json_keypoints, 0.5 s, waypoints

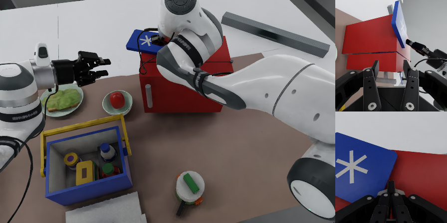R 769 -147 302, 57 -6 -82, -12 -99 -2, 0. L 698 87 306, 29 -89 -35, -5 -37 93, 51. Camera 135 9 834, 54 -13 -83, -23 -97 0
{"right": {"points": [700.6, -139.9, 400.1, 770.6, -136.6, 302.2, 768.1, -156.8, 301.9]}, "left": {"points": [663.5, 193.8, 347.6, 696.3, 73.4, 339.0, 699.5, 99.7, 273.4]}}

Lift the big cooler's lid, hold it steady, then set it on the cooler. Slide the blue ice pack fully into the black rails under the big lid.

{"right": {"points": [668.5, -155.2, 442.0, 735.6, -150.0, 342.2, 734.4, -169.9, 342.3]}, "left": {"points": [708.4, 171.6, 304.6, 753.0, 57.0, 327.1, 754.2, 65.3, 257.4]}}
